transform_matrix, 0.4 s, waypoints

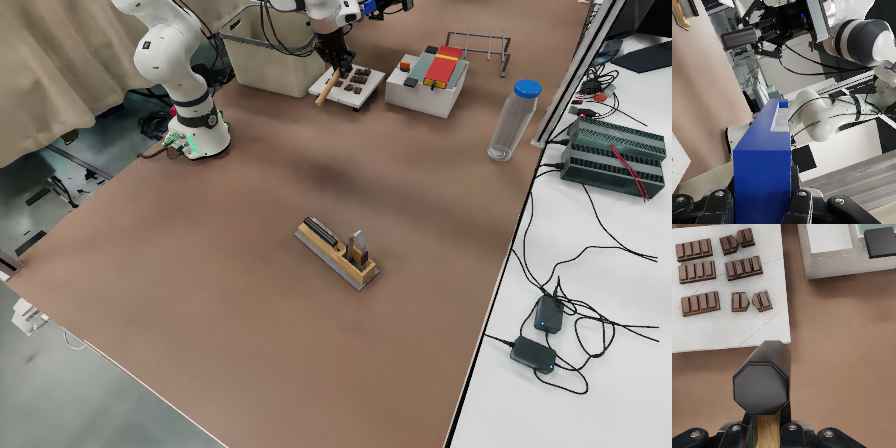R 356 -243 227, 2 32 -95, 100 -8 -1, 19. L 263 104 255, -24 -97 3, -33 11 94, 33. Camera 862 -1147 851, -31 50 -81, 88 48 -3
right matrix: 0.077 0.997 0.020 0.356 0.944 -0.080 0.320 -0.243 0.321 -0.006 -0.947 0.227; gripper: 0.019
left matrix: 0.914 -0.329 -0.239 0.263 -0.216 0.106 -0.971 0.104 0.344 0.938 0.026 0.255; gripper: 0.033

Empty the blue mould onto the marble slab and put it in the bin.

right matrix: 0.079 0.997 0.019 0.356 0.944 -0.081 0.320 -0.243 0.320 -0.008 -0.947 0.227; gripper: 0.000
left matrix: 0.701 -0.504 -0.505 0.245 -0.406 0.300 -0.863 0.100 0.587 0.810 0.005 0.300; gripper: 0.000
